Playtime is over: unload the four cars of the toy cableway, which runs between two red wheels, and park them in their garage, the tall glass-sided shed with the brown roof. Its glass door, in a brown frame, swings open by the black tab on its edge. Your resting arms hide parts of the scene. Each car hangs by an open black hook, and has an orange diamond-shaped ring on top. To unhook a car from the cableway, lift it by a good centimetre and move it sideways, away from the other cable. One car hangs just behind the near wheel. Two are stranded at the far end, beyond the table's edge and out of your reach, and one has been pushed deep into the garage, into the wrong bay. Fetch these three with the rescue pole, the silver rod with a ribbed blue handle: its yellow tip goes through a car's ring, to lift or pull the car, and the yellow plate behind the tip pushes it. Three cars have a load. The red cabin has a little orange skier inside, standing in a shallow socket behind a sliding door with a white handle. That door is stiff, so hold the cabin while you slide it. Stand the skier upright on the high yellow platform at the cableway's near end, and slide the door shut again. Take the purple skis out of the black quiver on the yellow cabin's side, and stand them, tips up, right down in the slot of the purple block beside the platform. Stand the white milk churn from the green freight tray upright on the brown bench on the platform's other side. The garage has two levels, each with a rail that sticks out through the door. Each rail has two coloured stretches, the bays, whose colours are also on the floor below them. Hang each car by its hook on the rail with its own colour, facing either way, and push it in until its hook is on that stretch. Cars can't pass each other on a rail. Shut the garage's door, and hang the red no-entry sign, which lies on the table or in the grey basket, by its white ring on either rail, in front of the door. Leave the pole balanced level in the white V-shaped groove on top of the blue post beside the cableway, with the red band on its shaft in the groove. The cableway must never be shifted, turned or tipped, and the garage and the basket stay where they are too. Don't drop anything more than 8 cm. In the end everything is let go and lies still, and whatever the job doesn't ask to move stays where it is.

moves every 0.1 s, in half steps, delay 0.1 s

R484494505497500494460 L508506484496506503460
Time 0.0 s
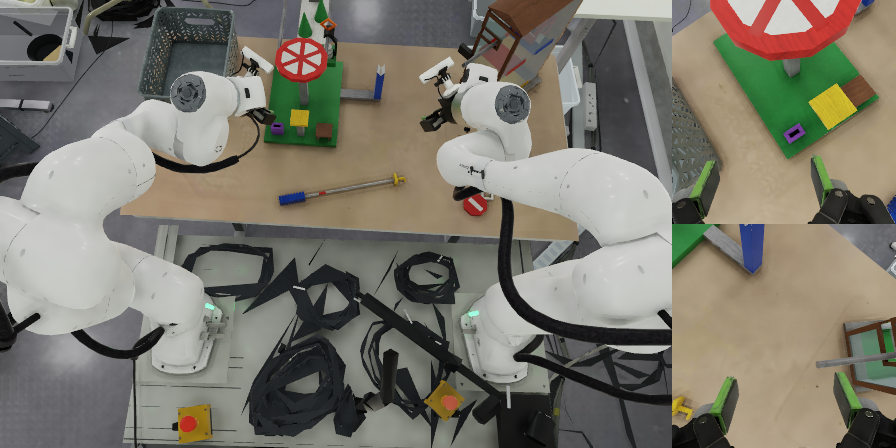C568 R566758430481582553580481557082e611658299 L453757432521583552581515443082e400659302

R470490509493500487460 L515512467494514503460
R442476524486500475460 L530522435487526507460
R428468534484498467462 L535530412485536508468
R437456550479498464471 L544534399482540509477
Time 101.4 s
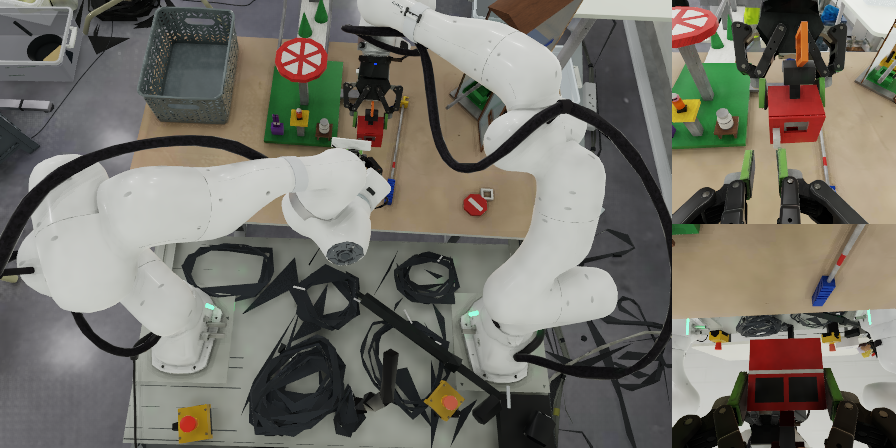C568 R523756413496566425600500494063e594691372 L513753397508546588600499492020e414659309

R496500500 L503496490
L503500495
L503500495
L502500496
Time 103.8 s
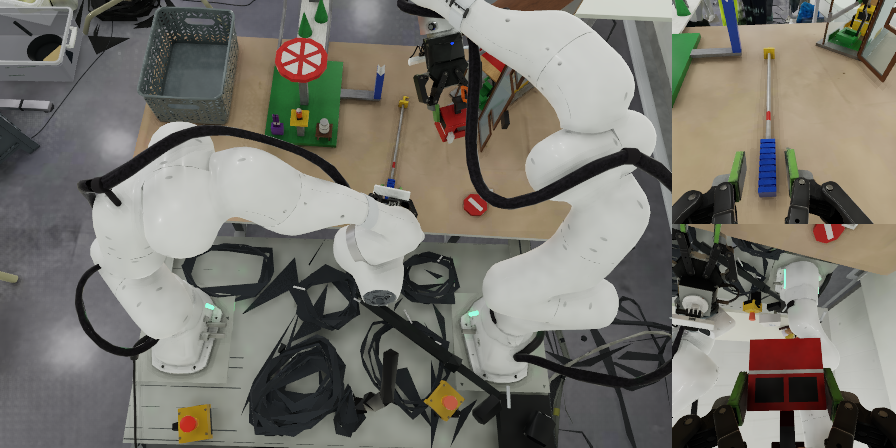C568 R567718396524567429594501533063e603668348 L538780386515541590599500483037e443670332

R594428468500478500490
R594428468500476500490
R592428467500476500490
R592428467501476498490
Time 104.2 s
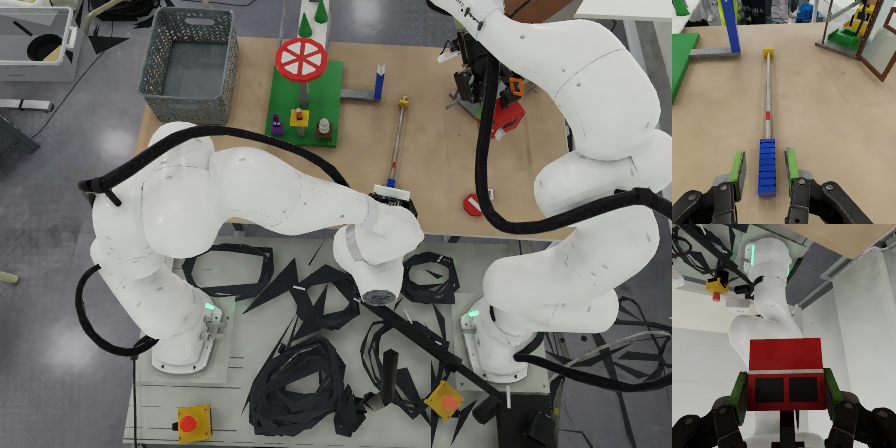C568 R585702390535567435588501548063e604662335 L538780386515541590599500483037e443670332

R589430468499478497490
R569448478499484497490
R549464485498488499490
R522486496500494500490
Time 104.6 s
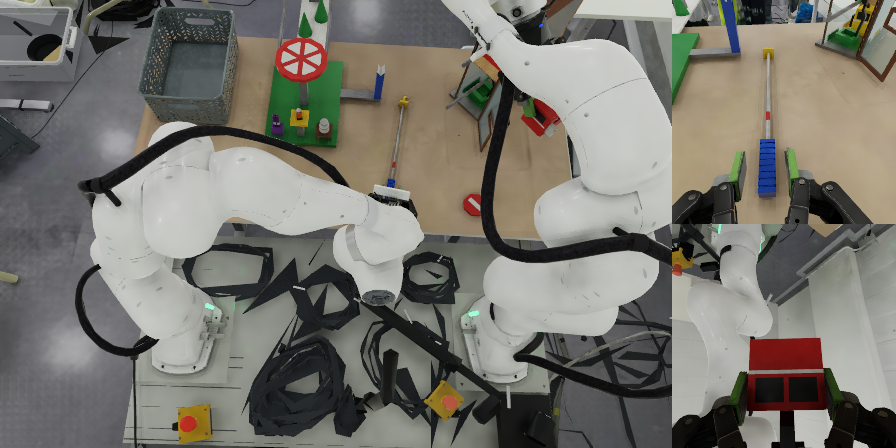C568 R600689384544567440581500559063e602659323 L538780386515541590599500483037e443670332

R512494499
hold
hold
hold
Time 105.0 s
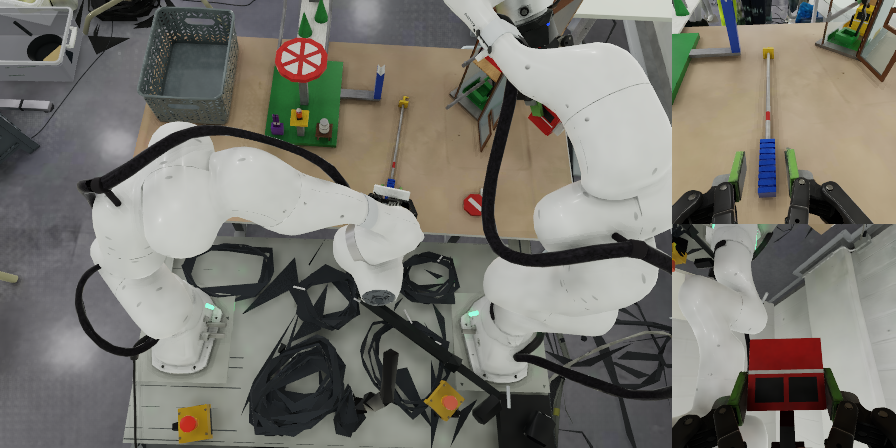C568 R602688384545567441580500560063e601659321 L538780386515541590599500483037e443670332

hold
L502508510
L503518520
L506536535
L512546545500502500500
L511540540
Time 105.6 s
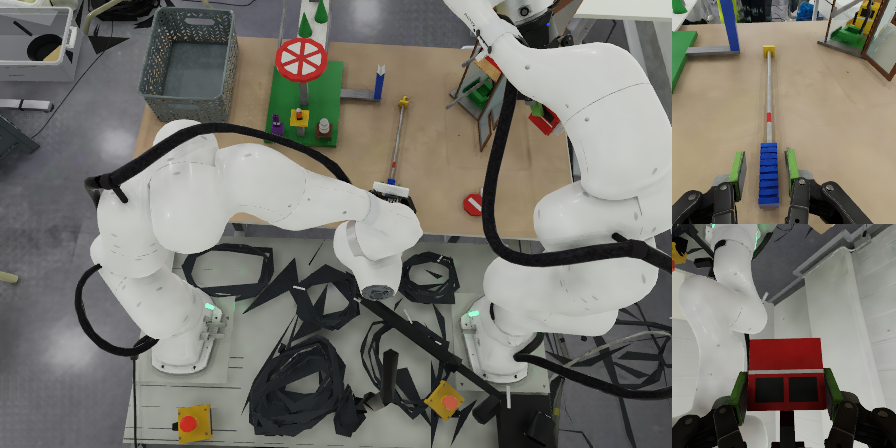C568 R602688384545567441580500560063e601659321 L538785390516541590598500483037e445672335

L508532527
L507516513
L507512508
L503508506500500500463
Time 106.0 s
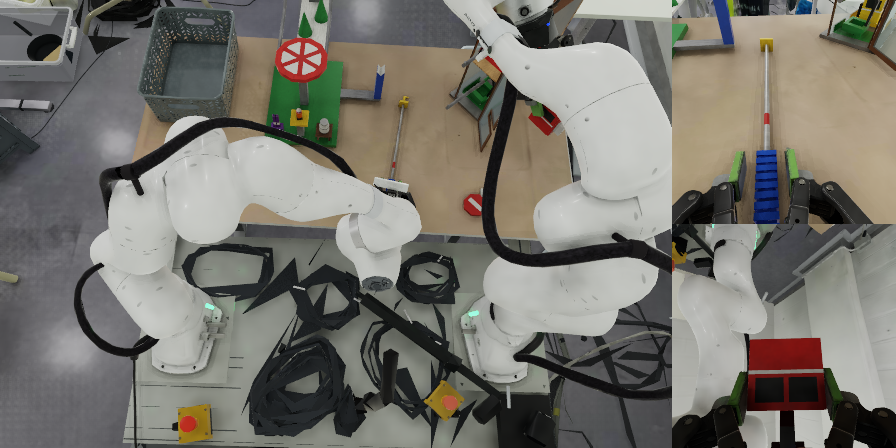C568 R602688384545567441580500560063e601659321 L540790396516541590598500482037e448675339

L504504502500500500463
L503500499500500500466
L502500501500500500475
L500500500500498500479
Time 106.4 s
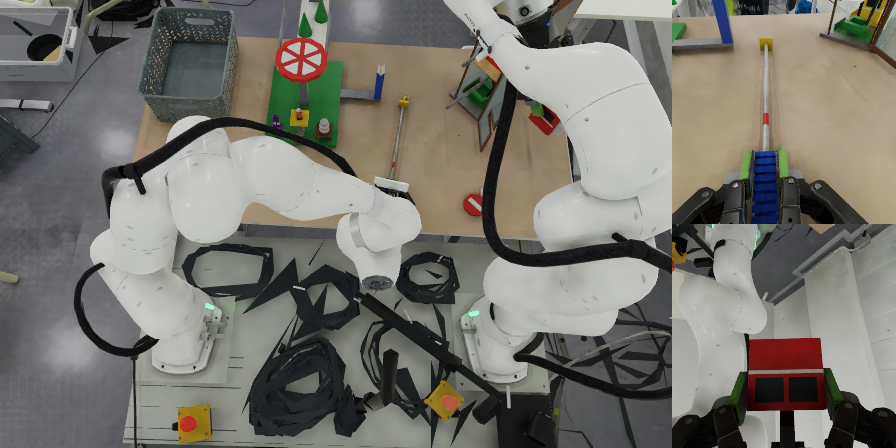C568 R603688384545567441580500560063e601659321 L540791396517541590598500482021e449676339

L500500500500498500479
L500500500500500500479
hold
hold
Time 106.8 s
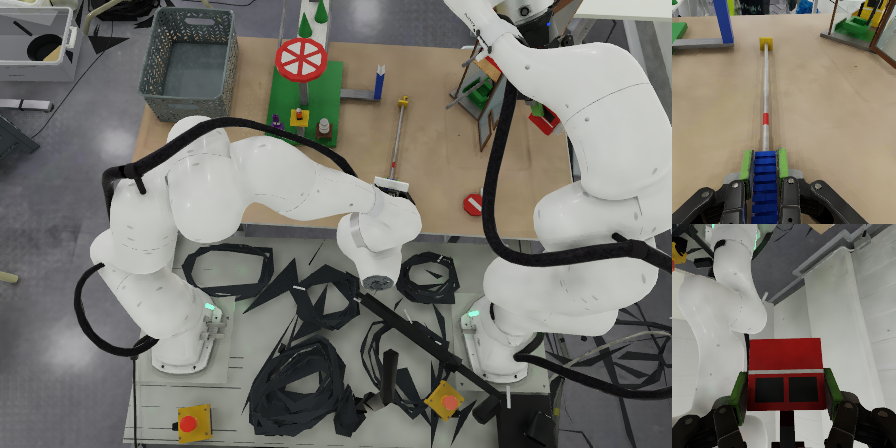C568 R603688384545567441580500560063e601659321 L540791396517541590598500482021e448675339

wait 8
L500492500
L500482500
L500460500503498499490
L500444500
L498436499
L498438499502500501490
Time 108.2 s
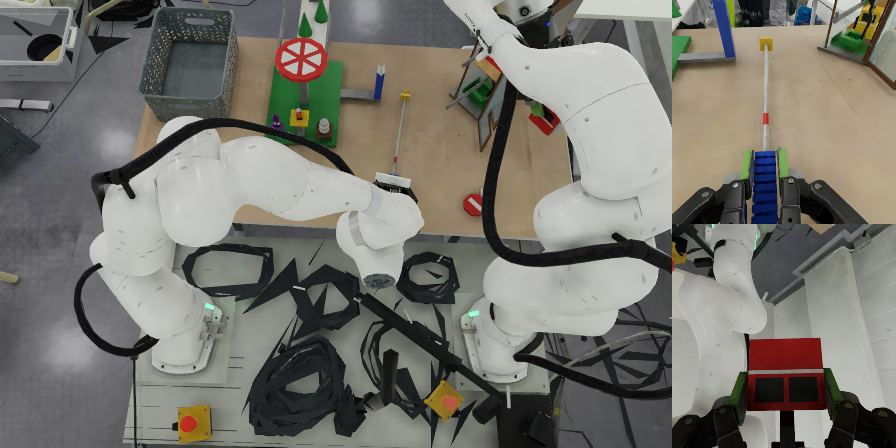C568 R603688384545567441580500560063e601659321 L540783396517539590598500482021e445672336

L497442501
L498444499
L498458499
L498470499
